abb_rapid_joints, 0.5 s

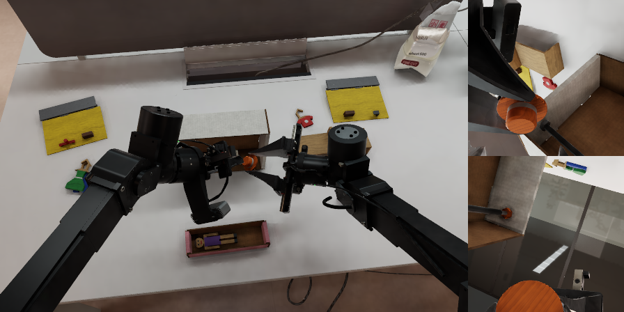R joints 13 114 77 14 -54 143, 473 -54 167, 33 91 -25, -93 27 -25, 35. L joints -23 118 108 -36 30 147, 462 -7 194, 31 -72 -62, 19 68 -71, 38. Camera 155 7 756, 50 -3 -87, -8 -100 0
T_ROB_R: MoveAbsJ [12.7,114.4,76.8,13.7,-54.5,143.3], vmax, fine, tool0;
T_ROB_R: g_MoveTo 35.1;
T_ROB_L: MoveAbsJ [-23.5,117.8,108.0,-35.9,30.1,146.6], vmax, fine, tool0;
T_ROB_L: g_MoveTo 37.8;

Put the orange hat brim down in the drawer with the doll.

T_ROB_R: g_MoveTo 29.9;
T_ROB_L: MoveAbsJ [-25.0,121.6,110.8,-33.4,29.0,145.1], vmax, fine, tool0;
T_ROB_L: g_MoveTo 36.5;
